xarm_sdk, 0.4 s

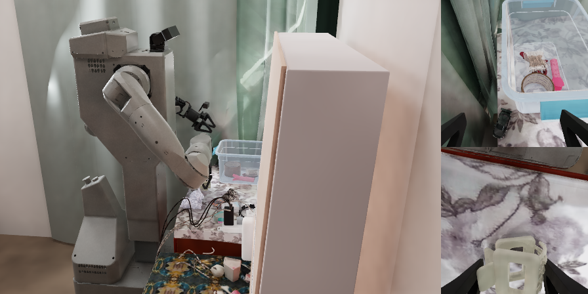R 279 43 24, 1 1 -100, -16 99 1, 53. L 278 289 226, 84 -6 -53, -8 -100 -1, 89. Camera 560 -1747 873, -11 93 -34, 99 12 0
right.set_servo_cartesian([278.5, 42.9, 23.6, 179.7, 0.7, -170.9])
right.set_gripper_position(499)
left.set_servo_cartesian([278.3, 289.2, 226.3, -179.0, -57.8, -5.5])
left.set_gripper_position(845)

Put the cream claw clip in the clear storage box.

right.set_servo_cartesian([275.5, 41.0, 57.2, 179.7, 0.3, -170.9])
right.set_gripper_position(118)
left.set_servo_cartesian([278.4, 289.2, 226.5, -179.0, -57.9, -5.6])
left.set_gripper_position(843)
